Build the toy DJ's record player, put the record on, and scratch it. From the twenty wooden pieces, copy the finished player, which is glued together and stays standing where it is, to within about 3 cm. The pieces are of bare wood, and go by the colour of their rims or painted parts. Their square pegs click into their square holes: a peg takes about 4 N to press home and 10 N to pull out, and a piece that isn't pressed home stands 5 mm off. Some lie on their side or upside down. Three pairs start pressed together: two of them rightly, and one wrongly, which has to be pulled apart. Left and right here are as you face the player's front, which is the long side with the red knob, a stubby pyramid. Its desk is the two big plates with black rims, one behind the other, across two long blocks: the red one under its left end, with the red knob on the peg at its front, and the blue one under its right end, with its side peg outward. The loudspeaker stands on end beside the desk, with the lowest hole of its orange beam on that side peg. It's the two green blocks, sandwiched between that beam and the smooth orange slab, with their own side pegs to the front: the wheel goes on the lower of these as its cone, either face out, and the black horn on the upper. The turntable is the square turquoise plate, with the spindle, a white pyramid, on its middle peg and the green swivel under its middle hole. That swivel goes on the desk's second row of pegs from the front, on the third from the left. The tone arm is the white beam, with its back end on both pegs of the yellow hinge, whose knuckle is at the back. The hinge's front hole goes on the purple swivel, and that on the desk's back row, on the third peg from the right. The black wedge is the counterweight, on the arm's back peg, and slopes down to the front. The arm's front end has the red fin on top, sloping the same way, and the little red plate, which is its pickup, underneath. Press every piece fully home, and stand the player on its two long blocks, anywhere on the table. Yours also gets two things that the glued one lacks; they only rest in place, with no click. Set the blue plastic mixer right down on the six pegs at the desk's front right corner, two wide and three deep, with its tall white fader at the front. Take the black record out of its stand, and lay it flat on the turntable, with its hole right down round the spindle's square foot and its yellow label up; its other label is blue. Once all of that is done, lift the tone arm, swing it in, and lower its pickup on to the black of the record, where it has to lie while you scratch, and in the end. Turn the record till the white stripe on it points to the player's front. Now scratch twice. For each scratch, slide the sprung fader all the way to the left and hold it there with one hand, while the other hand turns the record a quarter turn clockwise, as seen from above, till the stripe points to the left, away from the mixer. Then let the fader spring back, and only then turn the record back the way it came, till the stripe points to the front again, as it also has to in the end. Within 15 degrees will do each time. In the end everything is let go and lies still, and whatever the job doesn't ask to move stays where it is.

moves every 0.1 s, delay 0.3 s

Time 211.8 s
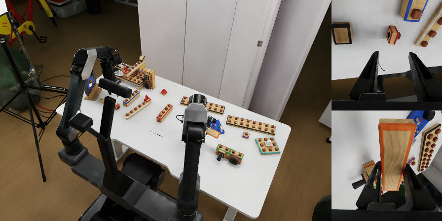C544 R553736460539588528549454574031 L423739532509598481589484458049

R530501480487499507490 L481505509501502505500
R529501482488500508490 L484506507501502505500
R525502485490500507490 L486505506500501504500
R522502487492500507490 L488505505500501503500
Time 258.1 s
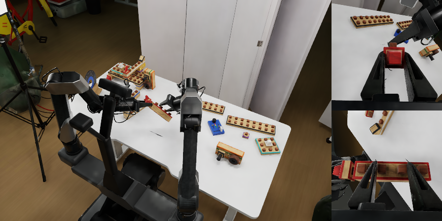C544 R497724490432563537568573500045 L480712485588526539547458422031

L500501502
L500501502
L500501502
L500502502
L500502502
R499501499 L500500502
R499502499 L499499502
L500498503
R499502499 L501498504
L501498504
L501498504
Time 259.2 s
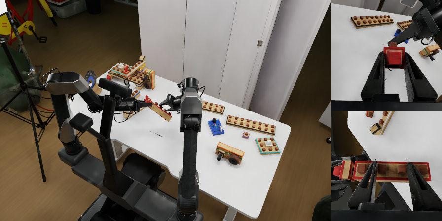C544 R497724490432563537568573500045 L480712485588527539547458422031

L501499505
L501498505
R499501499 L500501504
R498501499 L500503502
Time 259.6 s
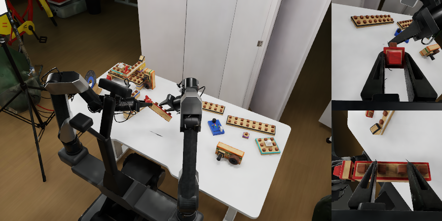C544 R497724490432563537568573500045 L480712485588527539547458422031

R498501499 L500501502
R498501499 L501500502
R498501499 L501500502
R498501499 L501500502
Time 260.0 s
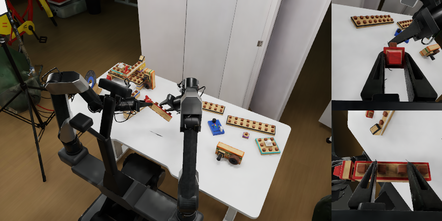C544 R497724490432563537568573500045 L481712485588527539547459422031

R498501499 L501500502
R498501499 L501500502
R498501499 L500500502
R498501499 L500500502
R499501499 L497497502
R499502499 L495494501499498499490
R500503499 L494492501
R503504500 L494491502
R505504500 L498491502
R507504500 L501491503
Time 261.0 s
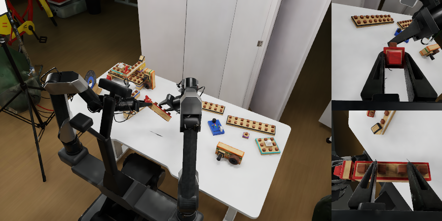C544 R496723490431562537567574501045 L479711485588528539548458423031

R508505501 L502494504
R507504501 L502497505
R507504501 L501497504
R506504501 L501496504
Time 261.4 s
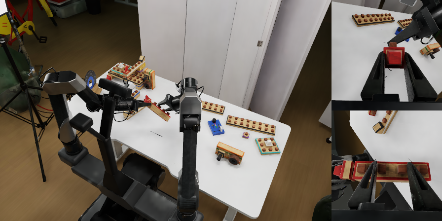C544 R495723489430562536567574501045 L479711485587529539548459423031

R505503501 L500494504
R503503500 L500494504
R503503500 L500494504
R503502500 L500493504500498498490
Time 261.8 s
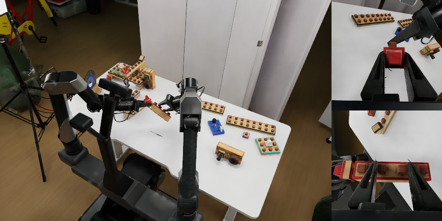C544 R496723489431562536567574501045 L480711485587529539548459423031

R502501500 L500493504500498498490
R502501501 L499495504
L499497504
L499497503
R497497500500499500490 L502506501500499501490
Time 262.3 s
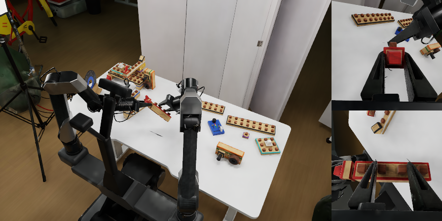C544 R496724489431562537567574501045 L480712485587529539548458423031

R494493500502498501490 L504514499500499503490
R494494500 L503513499
R491493499502497502490 L502513497500500502490
R488490498502496503490 L500515496501500501490
R487491498502497503490 L500515496499502506490
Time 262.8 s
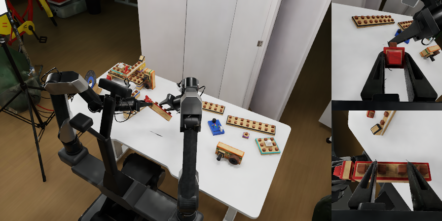C544 R497723490432563538568573501045 L481711485587527541549458424031

R487491498502497503490 L499515496495505512490
R487490498502497503490 L499512497498503510490
R488488499503496503490 L499510498503499505490
R488489499503496503490 L499512497500500501490
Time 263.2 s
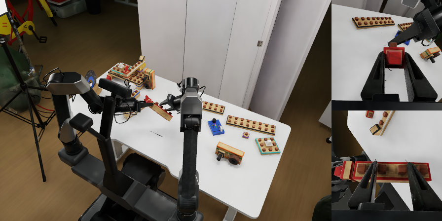C544 R497724490432563537568573500045 L481712485587529540549458424031

R488490498502497503490 L500514496496504499490
R491494497500498502490 L500510498497504500490
R494498498 L500508498499501502490
R496500497499499501490 L501505498500500502490
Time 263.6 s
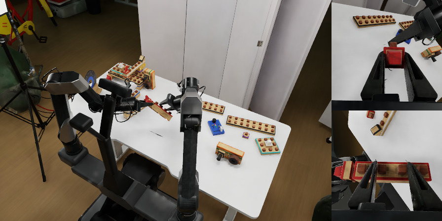C544 R497723490432562538568574502045 L481711485588527540548456424031

R497502497498500500490 L501503499501500502490
R499504498 L501501499502500502490
R501506498497500499490 L501500500502499501490
R501506498 L501499500
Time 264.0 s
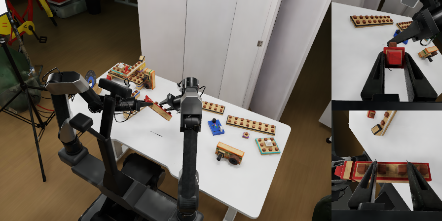C544 R497723490432562538568574501045 L481711485588526540548456424031

R500505498
R500505498
R500505498
R500505498
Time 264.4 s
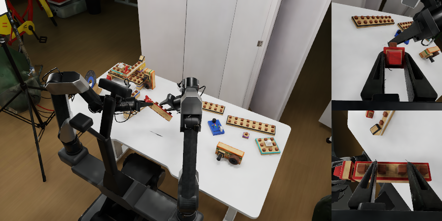C544 R497723490432563537568573500045 L481711485587527541549457424031

R500505498
R500505498
R500505498
R500505498
R500505498 L500497500
R500505498 L499495501500500499490
R500504498 L499496501
R499504498 L499498501
R499504499 L499498501
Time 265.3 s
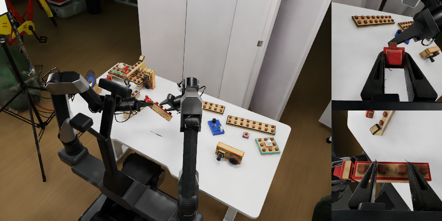C544 R497723490432563537568573500045 L481711485587527541549457424031

R500504499 L499498501
R499504499 L500497502
R499504499 L500497502
R500504499 L499498501
R499504499 L499498501
R499503499 L497495501500498500490
R498502499 L495493501499497501490
R499501499500500500490 L495493501499497501490
R501502500 L499492501
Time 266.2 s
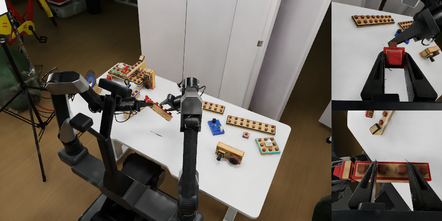C544 R497723490432563537568573500045 L481712485587528541549457424031

R502503499 L502492501
R502503499 L503494502
R502503499 L503497503
R502503499 L503497503
